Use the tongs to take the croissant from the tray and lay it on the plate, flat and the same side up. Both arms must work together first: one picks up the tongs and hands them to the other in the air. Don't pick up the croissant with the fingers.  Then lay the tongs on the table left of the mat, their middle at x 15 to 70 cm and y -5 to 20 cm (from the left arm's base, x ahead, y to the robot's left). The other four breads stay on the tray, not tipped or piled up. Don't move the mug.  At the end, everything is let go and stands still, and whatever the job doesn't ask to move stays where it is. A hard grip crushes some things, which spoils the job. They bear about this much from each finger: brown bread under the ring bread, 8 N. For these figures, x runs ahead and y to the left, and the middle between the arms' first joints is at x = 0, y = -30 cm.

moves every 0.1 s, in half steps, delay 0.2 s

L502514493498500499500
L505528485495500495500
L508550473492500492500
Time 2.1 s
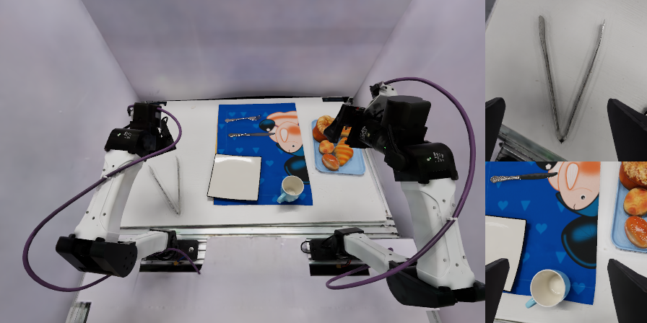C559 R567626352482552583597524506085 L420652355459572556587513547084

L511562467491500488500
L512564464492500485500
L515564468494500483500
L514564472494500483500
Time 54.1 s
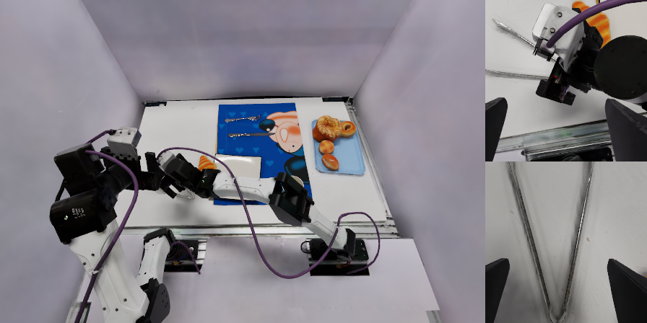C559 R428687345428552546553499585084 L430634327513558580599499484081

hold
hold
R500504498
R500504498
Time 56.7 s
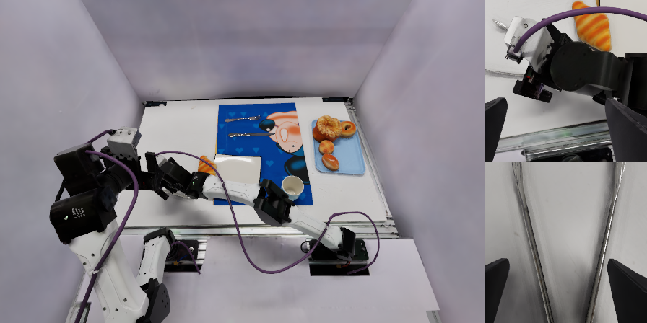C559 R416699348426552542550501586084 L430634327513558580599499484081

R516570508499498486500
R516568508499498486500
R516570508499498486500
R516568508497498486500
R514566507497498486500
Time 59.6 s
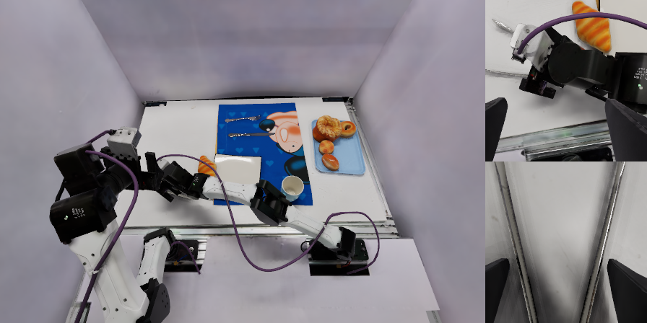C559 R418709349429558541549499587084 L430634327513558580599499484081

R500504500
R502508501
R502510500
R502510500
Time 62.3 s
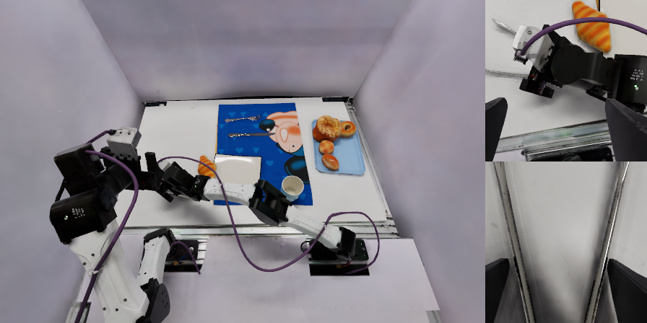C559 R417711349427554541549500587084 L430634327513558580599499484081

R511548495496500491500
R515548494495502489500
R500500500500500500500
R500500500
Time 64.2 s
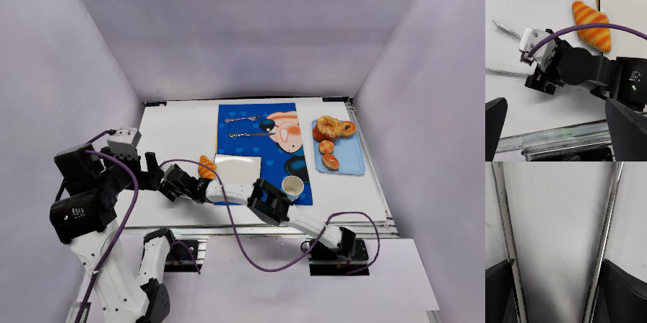C559 R417713350424550543549499587070 L430634327513558580599499484081

R500496500
R498496500
R496496501
R496494501
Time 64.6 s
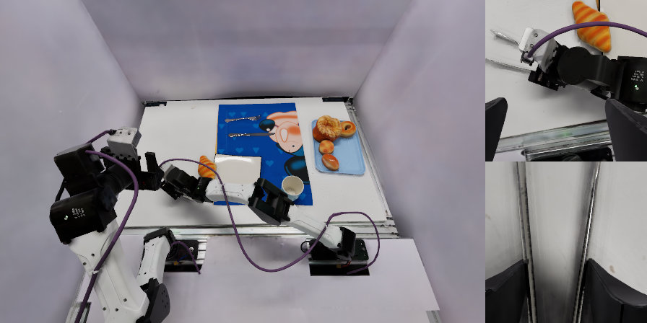C559 R418713349426552542549499587049 L430634327513558580599499484081

R496496501500500502460
R496494501500500502460
R496496501500502502462
R494494501501500504486
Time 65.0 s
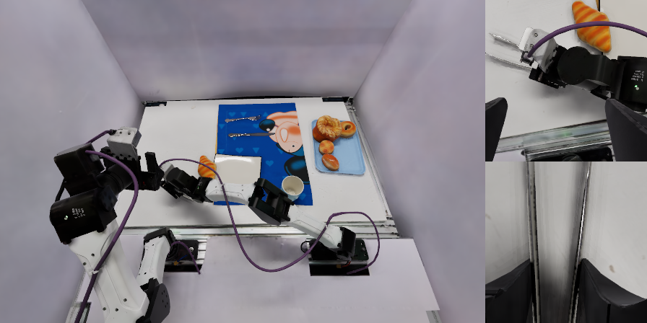C559 R418713350426553542549499587027 L430634327513558580599499484081

R494496501501500504486
R494496501501500504486
R494496501
R494496501
R494496501
R494496501
R494496501
R496496501
R496496501
R496496501
R496496501
R496496501
R496496501
R496496501
R496496501
R496496501
R496496501
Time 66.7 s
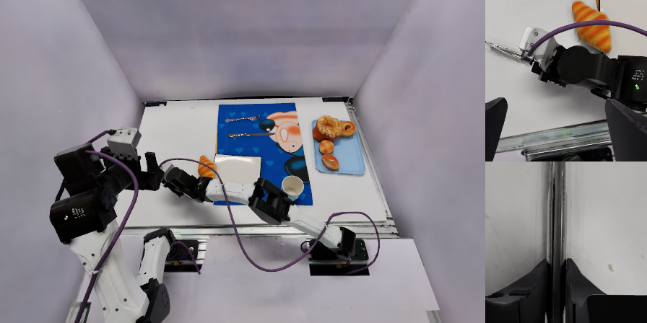C559 R418713350426553542549499587015 L430634327513558580599499484081

R496496501
R498496500
hold
hold
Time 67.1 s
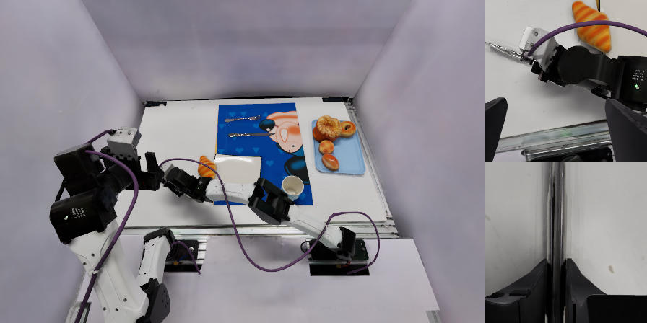C559 R418713350426552542549500587015 L430634327513558580599499484081

hold
R504482499
R507466496502502500490
R513438493
R518410490501504498490
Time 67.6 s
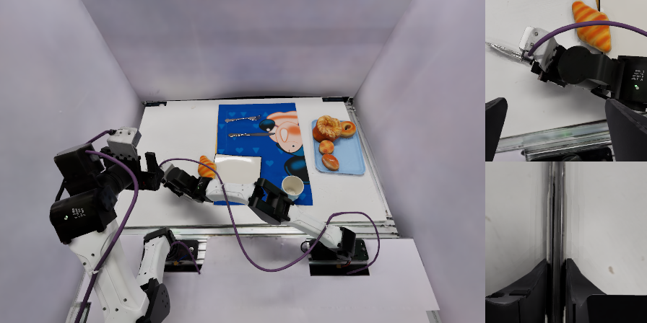C559 R418713350425552542549500587015 L430634327513558580599499484081

R528384487502506500490
R534360486502508501490
R546352487503518503490
R555352489503528505490
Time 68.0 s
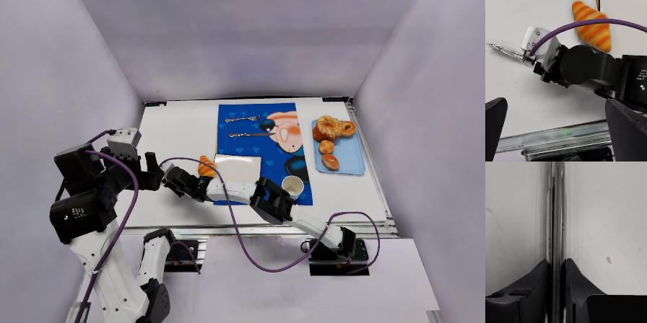C559 R421710348427555541549499587015 L430634327513558580599499484081

R570370491505538505490
R582392491505542503490
R591410493504546501490
R596414498504548501490
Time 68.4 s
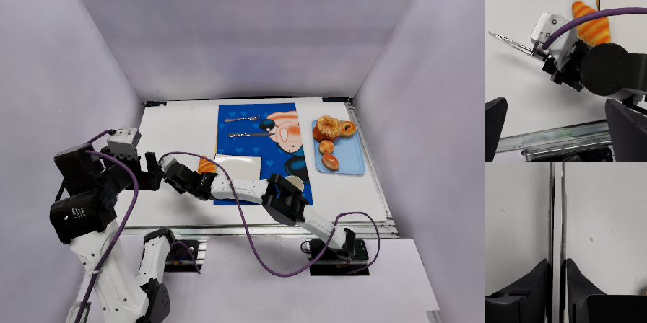C559 R428695346431553548557500582015 L430634327513558580599499484081

R597414501505550503514
R601410501505550503512
R601408501505550503523
R604410498507550502511
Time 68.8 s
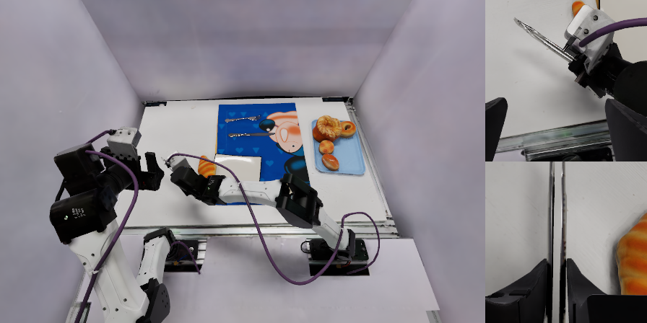C559 R439689344441554560571499571021 L430634327513558580599499484081

R602418498506548501519
R598430497506546499511
R586440500505540497508
R570454502505532497500
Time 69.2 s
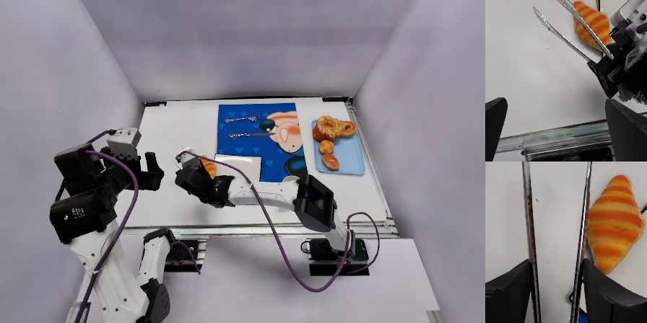C559 R450680343452553570583500556046 L430634327513558580599499484081

R564462501505526495507
R562464500505524495507
R559460498505522495505
R557456499507520496500
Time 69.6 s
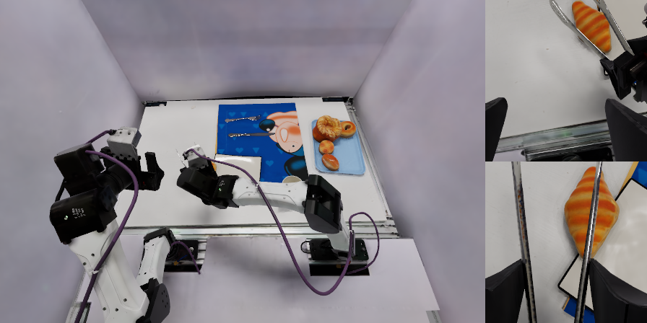C559 R456677343461553575589501546054 L430634327513558580599499484081

R553454500507520496500
R551454500507518496500
R551456500507518496500
R549456499507518496500
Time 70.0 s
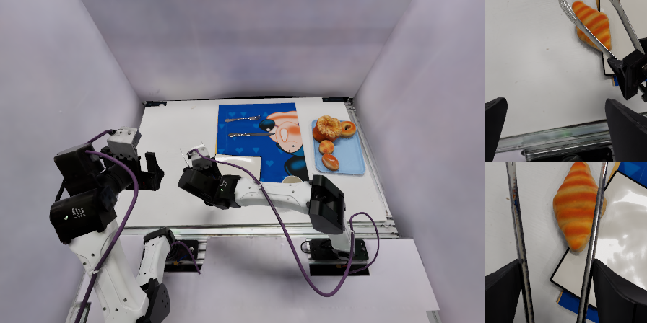C559 R460675342466553577591500540058 L430634327513558580599499484081

R543456500507514496500
R539458501507512496500
R535462502507510496500
R533462502509510496500
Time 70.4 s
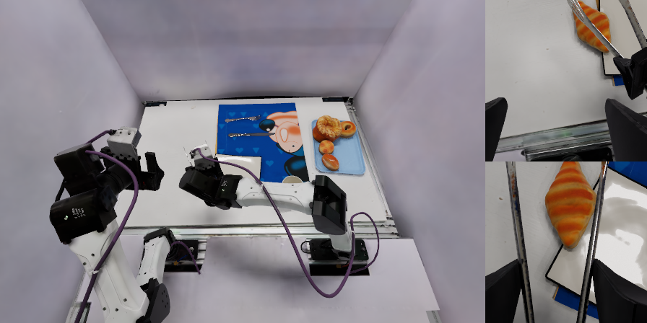C559 R462674342469554578593500537058 L430634327513558580599499484081

R532462503509510496500
R532462503509510496500
R527464502507508496500
R519472502506506499500
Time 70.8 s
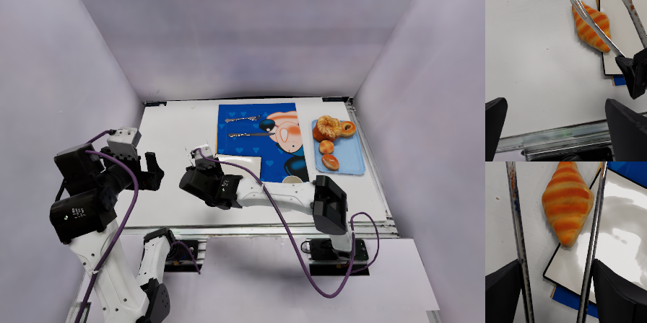C559 R463674342470553579593499536058 L430634327513558580599499484081

R511486504
hold
R496504501
R496506499
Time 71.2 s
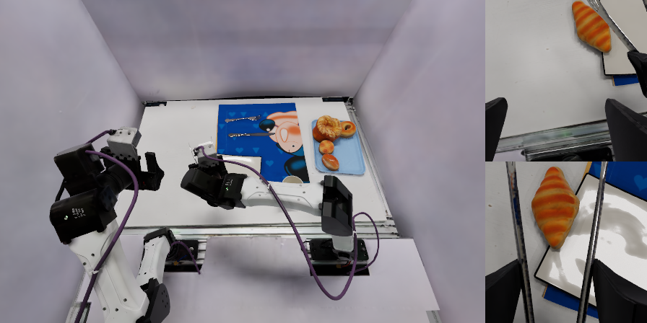C559 R467669342473551582595498532058 L430634327513558580599499484081

R494504499
R494504499
R494504499
R494504499
R494504499
R494504499
R494504499
R494504499
R494504499
R496506499
R496506501
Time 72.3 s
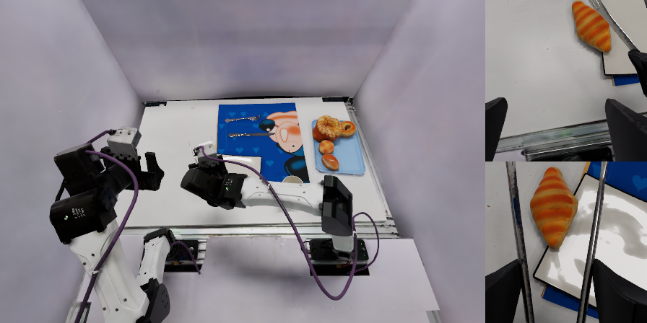C559 R467669342473551582595497532058 L430634327513558580599499484081

R496508501
R496508501
R498506500
R498504500
hold
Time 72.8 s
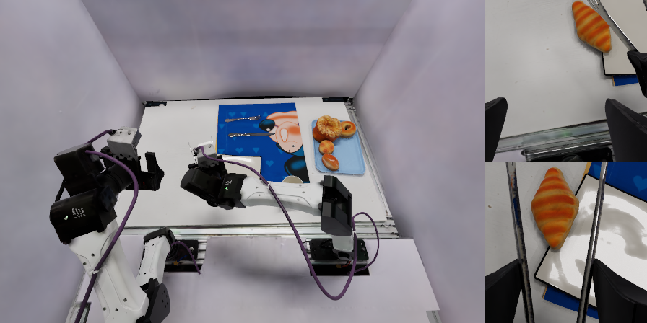C559 R467669342473551582595498532058 L430634327513558580599499484081

hold
R501506494492496494500
R502512489487494487500
R506522482476488477500
R517534477467486467500
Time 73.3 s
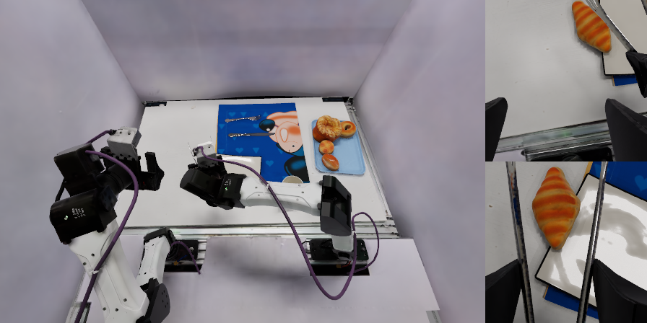C559 R466669342473551581594498533058 L430634327513558580599499484081

R527544475464486459500
R533546474464486459500
R540546476466488461500
R543538483474492467500
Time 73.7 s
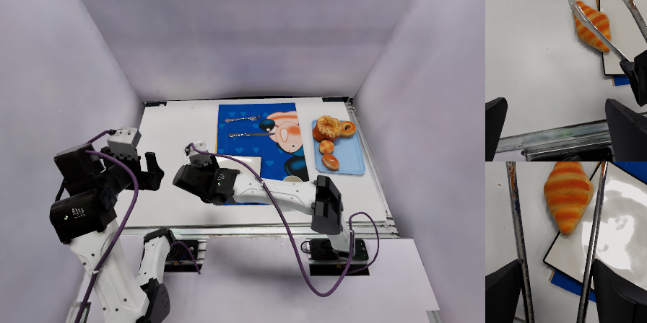C559 R463670339472562573592495540058 L430634327513558580599499484081

R539532484476492469505
R536528485478492470505
R533528484477490471500
R536530485478490470500
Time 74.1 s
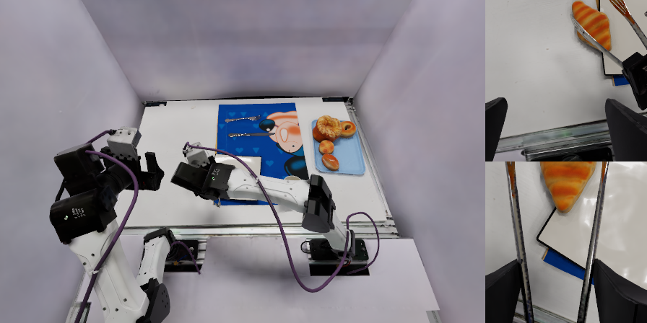C559 R464674337476573564589490544060 L430634327513558580599499484081

R536526489481492474500
R535518494487496479500
R532512496492496483500
R529508499494498485500
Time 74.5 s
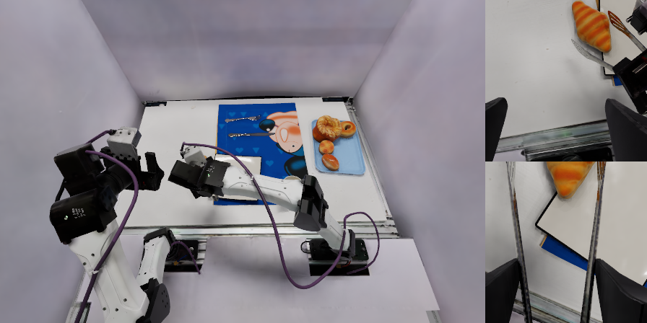C559 R465676335480579557587487548063 L430634327513558580599499484081

R527506500495498487500
R525506500495498489500
R523508501498498490500
R517506502498500492500
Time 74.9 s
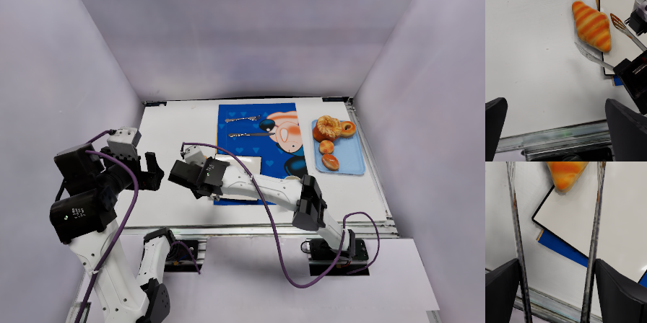C559 R466676334482581556586486549063 L430634327513558580599499484081

R510504500
R508504498
hold
hold
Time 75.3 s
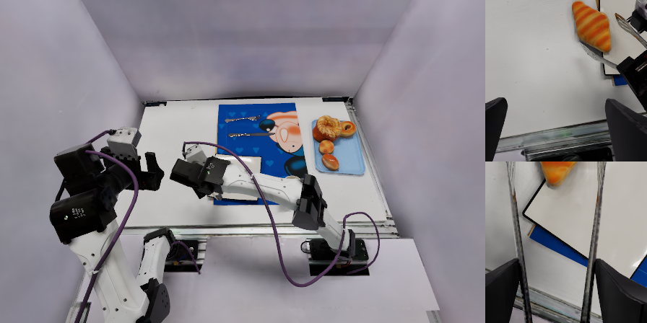C559 R468677335485582555585483550063 L430634327513558580599499484081

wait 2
R498508499504500501500
R499516496508498500500
R499528494516498498500
R495524497523498503500
R487506497532498507500
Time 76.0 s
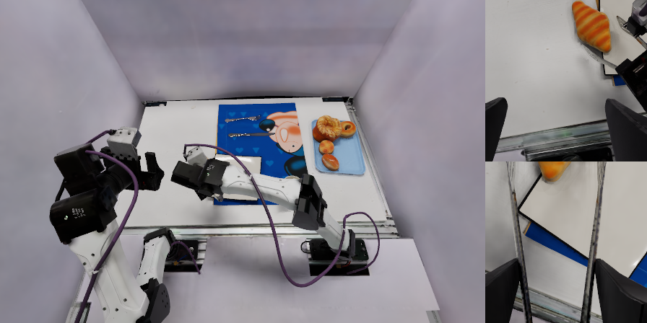C559 R470681334488583554584480550063 L430634327513558580599499484081

R481494496536496512500
R477480508537498516500
R478474520535500516500
R475466533527502516500
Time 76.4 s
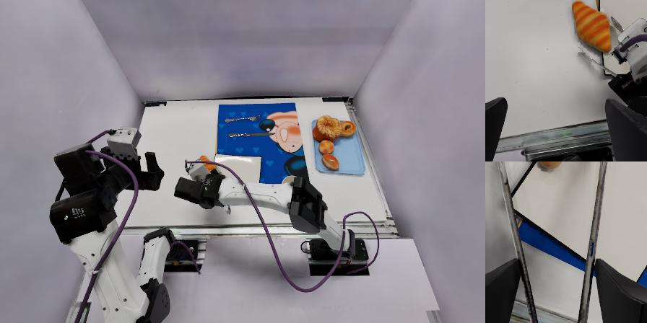C559 R471692332491580559581472551063 L430634327513558580599499484081

R475464541522502515500
R477464541517502512500
R479470540515502511500
R483474539513502509500
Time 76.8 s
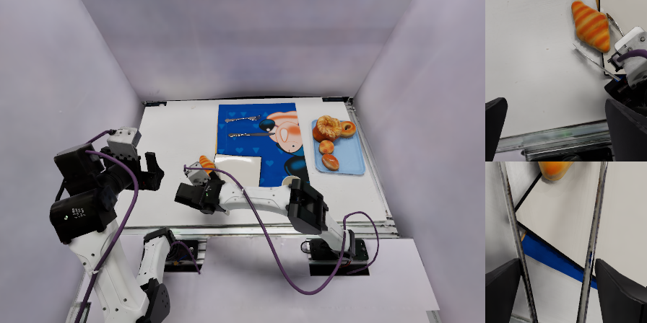C559 R469694333488575565582470550063 L430634327513558580599499484081

R483474533513502509500
R481478531512502507500
R480482529510502508500
R479484532510504508500
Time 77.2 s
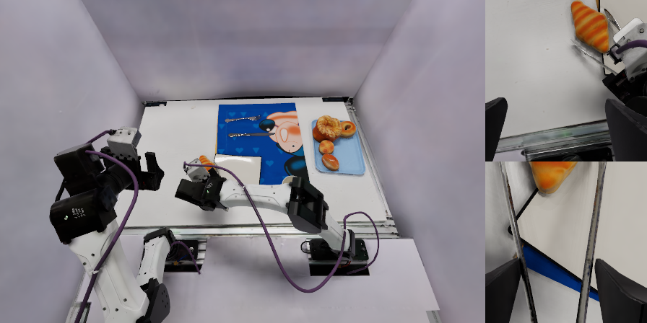C559 R468693336487574566582471550063 L430634327513558580599499484081

R481488531510504506500
R484490527510504506500
R486488520509502504500
R489488515507502504500
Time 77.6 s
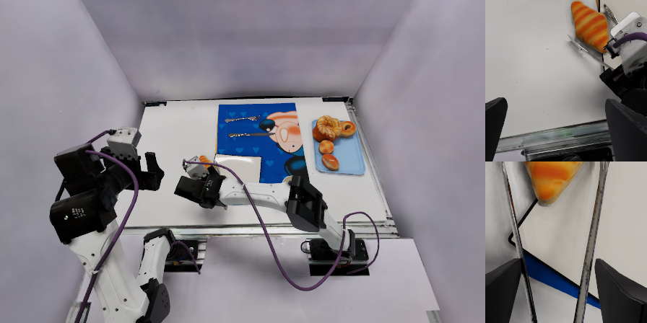C559 R467692339486573567582471549063 L430634327513558580599499484081

R491488513507502504500
R491488513507502504500
R491488513507504504500
R491490513507504504500
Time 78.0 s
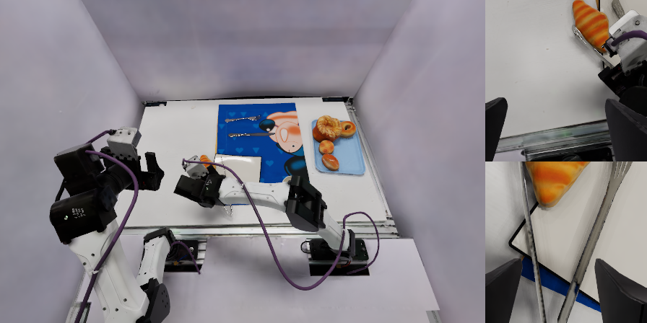C559 R466692339485573567582471549063 L430634327513558580599499484081

R494492510505502503500
R497500505
R500504502
R502504500
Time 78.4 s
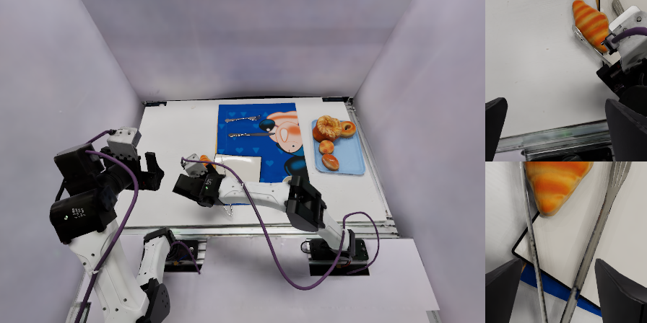C559 R465690341484571569583472548063 L430634327513558580599499484081

R502504500
hold
hold
hold
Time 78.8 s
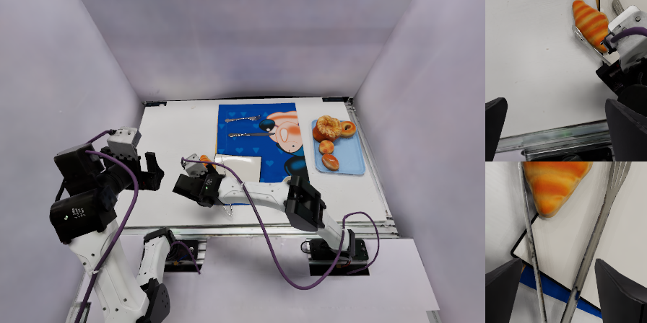C559 R465691341485571569583471547063 L430634327513558580599499484081

R509508496500502508505
R515516494498504517505
R531528491497508532514
R532514488497512548511
R516494490498514560515
R492482494497512566508
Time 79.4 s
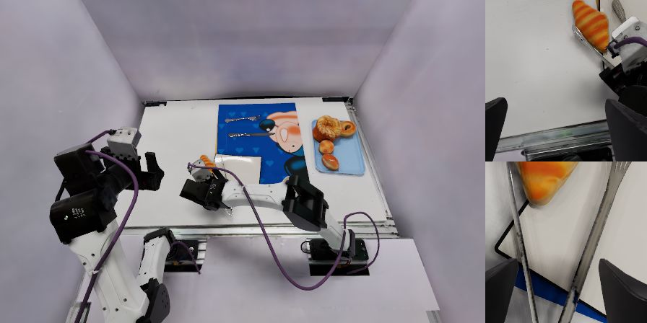C559 R471700340487571569584471546073 L430634327513558580599499484081

R474476494497508556506
R472488494495504540500
R471494492497500530500
R479494491495498522500
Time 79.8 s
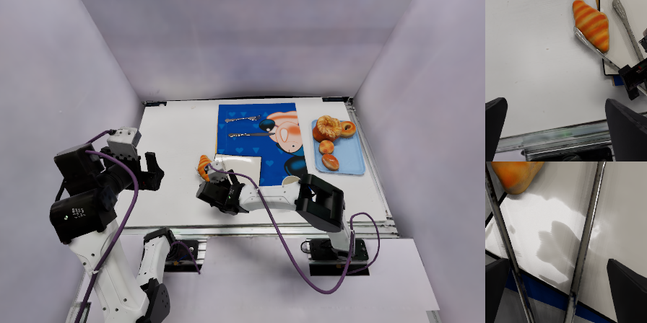C559 R475702340478567571591487540084 L430634327513558580599499484081

R489504488494498516500
R491506488493498512500
R491510490495498512500
R493516489494498508500
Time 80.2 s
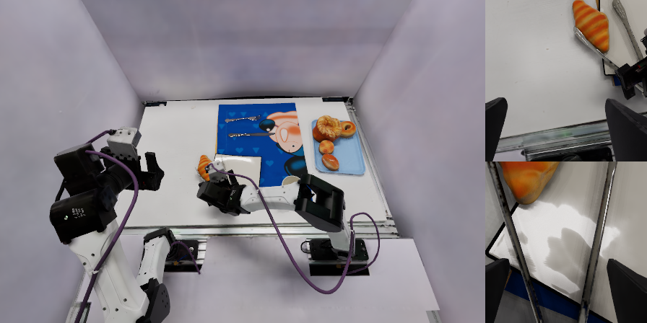C559 R473703341474564572591493540084 L430634327513558580599499484081

R497524488494498508500
R498528490491498506500
R500528490491498504500
R499526488490498502500
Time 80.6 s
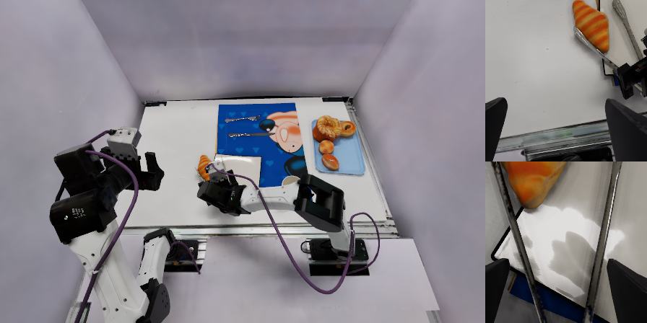C559 R472703341472563572592495540084 L430634327513558580599499484081

R499522486492498502500
R498520484493496504500
R498518484493496504500
R499518486493498504500
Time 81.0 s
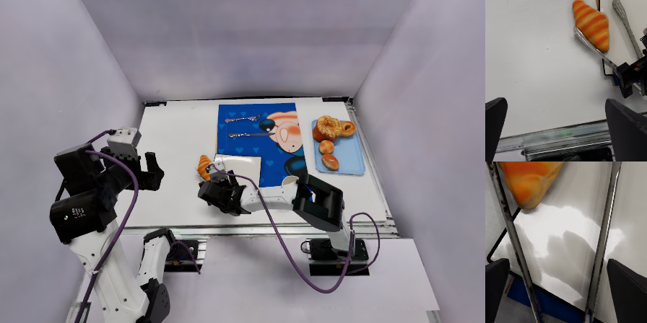C559 R472704342473563572592495539084 L430634327513558580599499484081

R501514487492498502500
R498508490495498503500
R501506494
R501504496
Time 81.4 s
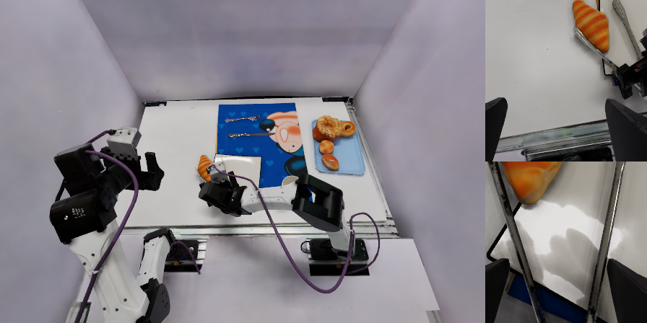C559 R472706341471564571592497540084 L430634327513558580599499484081

hold
R499494502
R499494502
R499494502
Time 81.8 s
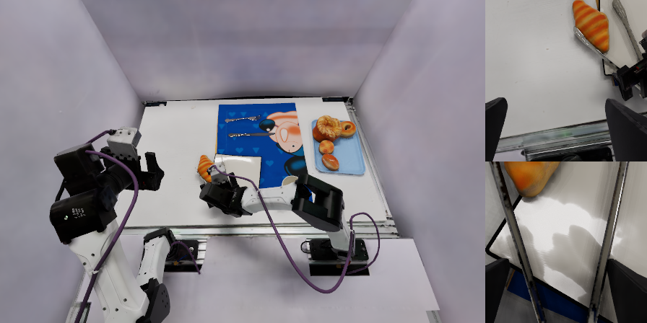C559 R472707340471566570591498541084 L430634327513558580599499484081

R499494502
R499494502
R499496502
R498496500
R498496500
R499496502
R500496502
R499496502
R498496500
R499496502
R499496502
R500496502
R496496499
R491496498
R487496497500500500490
R485496497500502500490
R485500495500502498485
R487508491499502496492
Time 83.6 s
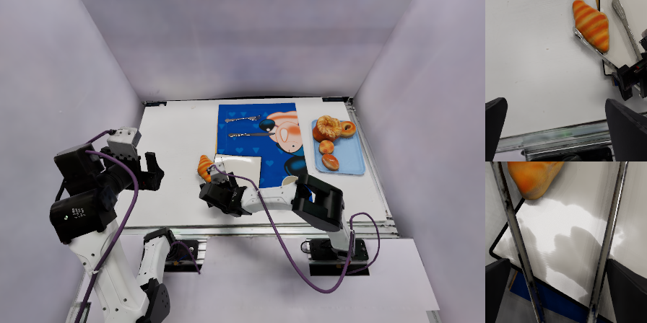C559 R472706340470565570591499541079 L430634327513558580599499484081

R491516488499500494487
R492518485499500494491
R494516485499500494489
R497516488499502494494
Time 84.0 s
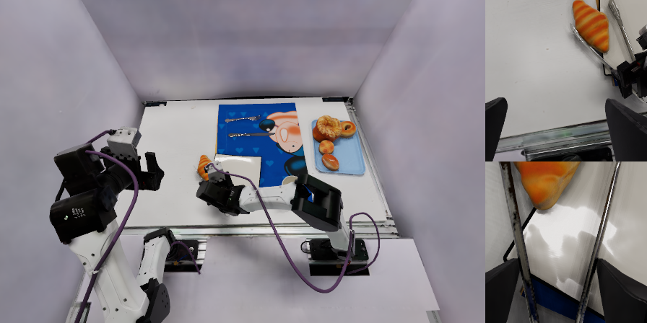C559 R469704340469564570591500540064 L430634327513558580599499484081

R500516490499502494500
R502516489
R502516491
R504516491
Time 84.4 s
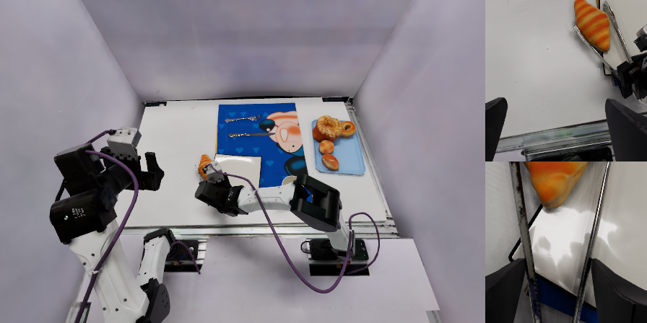C559 R468704340469565570591500541057 L430634327513558580599499484081

R504516491
R504516491
R504512493
R503506497
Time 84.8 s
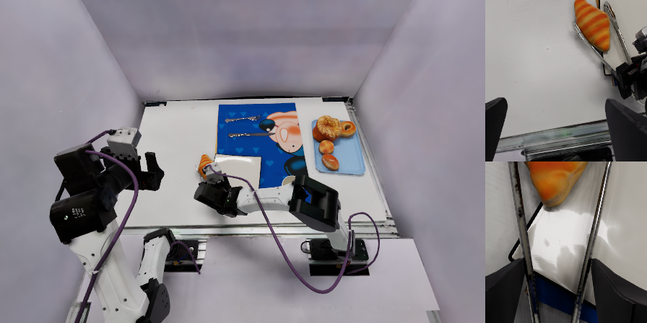C559 R468705339470565570592499540057 L430634327513558580599499484081

hold
hold
hold
hold
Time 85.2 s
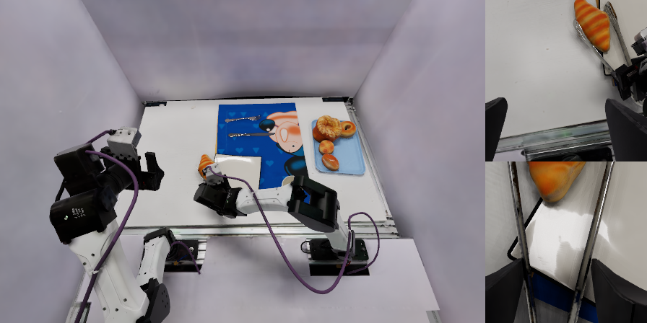C559 R468706339471565570592498540056 L430634327513558580599499484081

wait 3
R501496498497498495500
R503492495495498489500
R502482493492498483500
R501476494490498482500
R498468492489498480500
R498466492487498479500
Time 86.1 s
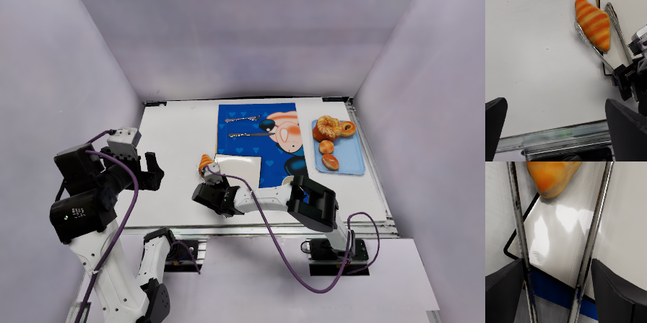C559 R469705338475569568591493540056 L430634327513558580599499484081

R500466492487498479500
R504470491486500477500
R508476490486500475500
R506478490486500475500
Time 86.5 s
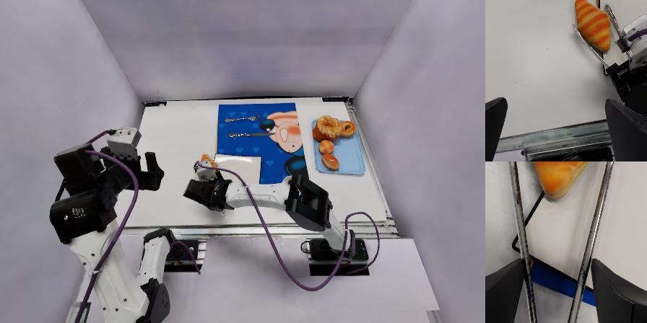C559 R468701338482575564590486542056 L430634327513558580599499484081

R508482490487500479500
R510484491487500480500
R513488493491500488500
R509490496494502493500
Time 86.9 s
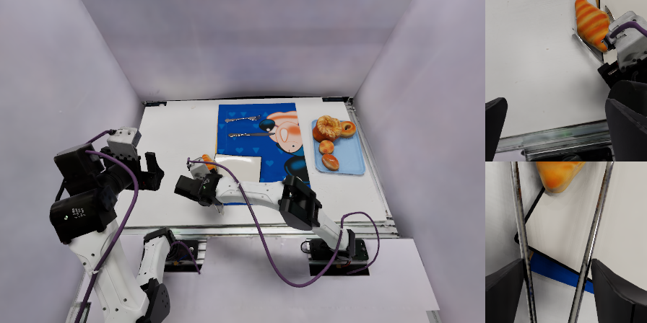C559 R467698337491580560587478543056 L430634327513558580599499484081

R508494498
R500492500
R495490503
R493488504
